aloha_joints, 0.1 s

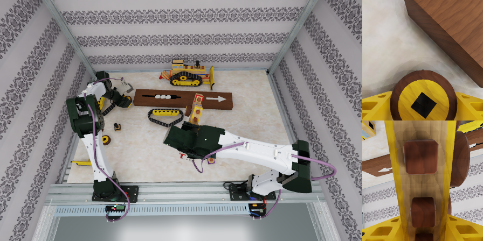R joints 71 87 80 -63 48 -101, 220 -40 233, 78 -2 -62, 18 96 20, 31. L joints 13 134 104 -43 26 55, 513 330 13, 32 -37 -87, -75 -66 1, 51. Camera -102 2 848, 49 1 -87, -1 -100 -1
[0.234, 2.346, 1.817, -0.754, 0.453, 0.966, 0.55, 1.233, 1.518, 1.402, -1.094, 0.845, -1.769, 0.34]

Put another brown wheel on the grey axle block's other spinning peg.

[0.237, 2.350, 1.829, -0.769, 0.468, 0.973, 0.12, 1.233, 1.518, 1.402, -1.094, 0.845, -1.769, 0.00]
